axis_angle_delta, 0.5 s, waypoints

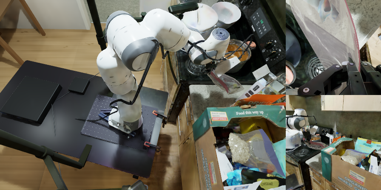R 407 336 696, 19 19 -96, -68 -69 -27, 5. Camera 161 -354 1513, -12 47 -88, 97 24 0

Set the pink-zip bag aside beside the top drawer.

position: 1.4 0.0 -7.5; rotation: 0.26 -0.45 0.85 2.1; gripper: 0.0
